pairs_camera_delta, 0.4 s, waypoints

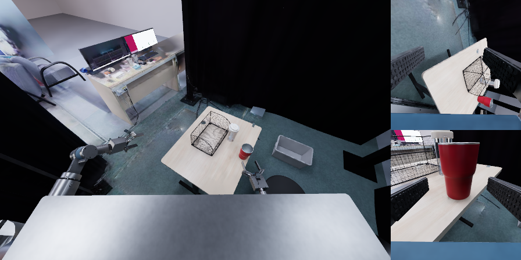R 396 233 992, -7 -64 76, 100 -6 4, 92. L -378 66 914, 39 -13 91, 57 -74 -35, 92. Base. Camera 1003, -1 -62 -78

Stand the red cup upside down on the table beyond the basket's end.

R: position x=-1 y=+2 z=+13 rotation rx=+2.0 ry=+0.0 rz=+0.0 | L: position x=+0 y=+0 z=+1 rotation rx=-2.8 ry=+3.1 rz=-4.8
